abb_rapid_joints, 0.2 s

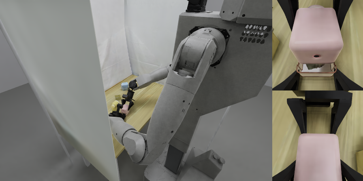R joints -37 -25 73 75 -11 -9 49, 476 105 50, -16 71 -69, 98 22 1, 54. L joints 2 38 -31 -80 9 -6 52, 463 162 19, 18 -82 -54, -98 -20 -1, 52. Torso joints -205. Base. Head 0 64. Camera -123 733 826, 50 -65 -57, -79 -61 0
T_ROB_R: MoveAbsJ [-36.9,-25.4,73.2,75.3,-11.4,-9.0,48.6], vmax, fine, tool0;
T_ROB_R: g_MoveTo 53.9;
T_ROB_L: MoveAbsJ [2.4,38.2,-30.5,-80.4,8.8,-5.8,51.9], vmax, fine, tool0;
T_ROB_L: g_MoveTo 51.6;
Set_torso [-205.0];
Set_base [0.0,0.0,0.0];
Set_head [0.0,64.4];

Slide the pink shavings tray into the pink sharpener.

T_ROB_R: MoveAbsJ [-36.9,-25.3,73.3,75.1,-11.4,-9.0,48.9], vmax, fine, tool0;
T_ROB_R: g_MoveTo 43.4;
T_ROB_L: MoveAbsJ [2.5,37.8,-30.8,-80.4,8.6,-5.8,51.5], vmax, fine, tool0;
T_ROB_L: g_MoveTo 41.3;
